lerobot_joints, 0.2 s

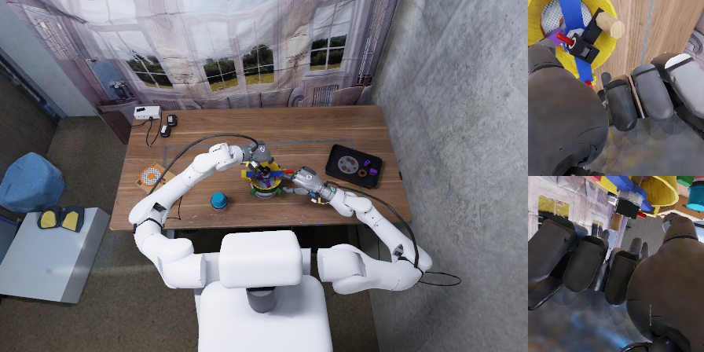R joints -72 -68 -14 -110 -42 31 -31, 408 -105 210, 34 62 -71, -65 -39 -65, 36, tips -52 -145 231, -50 -190 233, -17 -148 130, 6 -146 128, 25 -145 122. L joints 11 43 50 -119 40 -16 -51, 480 -13 234, 24 20 -95, 69 -73 2, 69, tips -88 127 220, -89 209 219, -37 148 124, -17 150 123, 3 155 118. Camera -130 -5 1335, 46 -2 -89, -5 -100 -1
{"right_j1.pos": -72.1, "right_j2.pos": -68.4, "right_j3.pos": -13.9, "right_j4.pos": -109.6, "right_j5.pos": -42.2, "right_j6.pos": 31.2, "right_j7.pos": -30.8, "right_grip.pos": 38, "right_thumb_x.pos": -52.2, "right_thumb_y.pos": -144.6, "right_thumb_z.pos": 230.9, "right_index_x.pos": -49.8, "right_index_y.pos": -190.0, "right_index_z.pos": 232.8, "right_middle_x.pos": -17.3, "right_middle_y.pos": -147.5, "right_middle_z.pos": 129.9, "right_ring_x.pos": 6.2, "right_ring_y.pos": -146.5, "right_ring_z.pos": 127.8, "right_little_x.pos": 25.0, "right_little_y.pos": -145.1, "right_little_z.pos": 122.1, "left_j1.pos": 11.4, "left_j2.pos": 43.5, "left_j3.pos": 49.8, "left_j4.pos": -119.1, "left_j5.pos": 39.9, "left_j6.pos": -15.5, "left_j7.pos": -51.1, "left_grip.pos": 73, "left_thumb_x.pos": -87.8, "left_thumb_y.pos": 127.3, "left_thumb_z.pos": 219.7, "left_index_x.pos": -89.2, "left_index_y.pos": 209.1, "left_index_z.pos": 218.8, "left_middle_x.pos": -36.6, "left_middle_y.pos": 148.3, "left_middle_z.pos": 124.3, "left_ring_x.pos": -17.0, "left_ring_y.pos": 150.3, "left_ring_z.pos": 123.3, "left_little_x.pos": 2.7, "left_little_y.pos": 154.8, "left_little_z.pos": 118.0}

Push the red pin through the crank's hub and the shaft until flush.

{"right_j1.pos": -72.5, "right_j2.pos": -68.5, "right_j3.pos": -13.6, "right_j4.pos": -109.7, "right_j5.pos": -42.2, "right_j6.pos": 31.1, "right_j7.pos": -30.7, "right_grip.pos": 41, "right_thumb_x.pos": -52.1, "right_thumb_y.pos": -144.8, "right_thumb_z.pos": 230.9, "right_index_x.pos": -49.8, "right_index_y.pos": -189.7, "right_index_z.pos": 232.8, "right_middle_x.pos": -17.3, "right_middle_y.pos": -147.6, "right_middle_z.pos": 129.8, "right_ring_x.pos": 6.2, "right_ring_y.pos": -146.3, "right_ring_z.pos": 127.9, "right_little_x.pos": 25.0, "right_little_y.pos": -145.1, "right_little_z.pos": 122.1, "left_j1.pos": 10.7, "left_j2.pos": 41.1, "left_j3.pos": 51.1, "left_j4.pos": -117.1, "left_j5.pos": 41.2, "left_j6.pos": -13.9, "left_j7.pos": -52.0, "left_grip.pos": 76, "left_thumb_x.pos": -87.7, "left_thumb_y.pos": 127.6, "left_thumb_z.pos": 219.7, "left_index_x.pos": -89.1, "left_index_y.pos": 208.8, "left_index_z.pos": 218.9, "left_middle_x.pos": -36.6, "left_middle_y.pos": 148.2, "left_middle_z.pos": 124.5, "left_ring_x.pos": -17.0, "left_ring_y.pos": 150.2, "left_ring_z.pos": 123.4, "left_little_x.pos": 2.7, "left_little_y.pos": 154.8, "left_little_z.pos": 118.0}
